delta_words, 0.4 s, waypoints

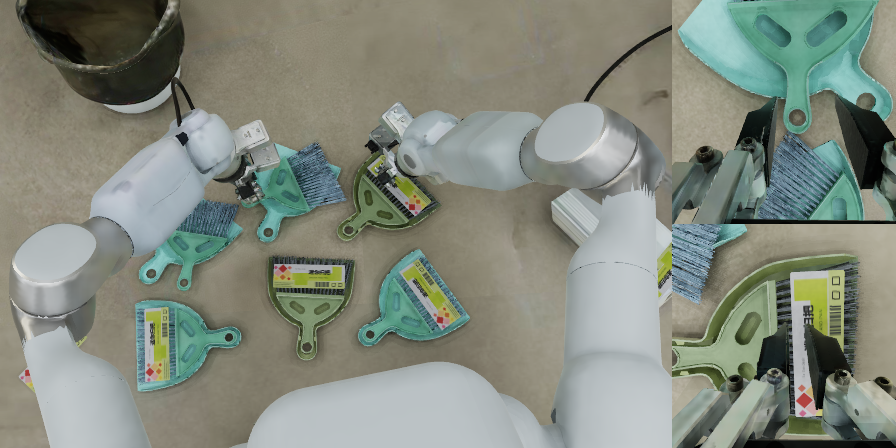R 92 1401 465, -18 97 18, 78 3 62, 11. L -146 1379 430, 20 98 9, 37 1 -93, 35. Camera 1473, 0 97 25, 100 0 0

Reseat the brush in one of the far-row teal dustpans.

R left 67 down 2 away 7 tipaway 6 cw 9 tipleft 19 close 11 L left 4 down 1 tipaway 0 open 1
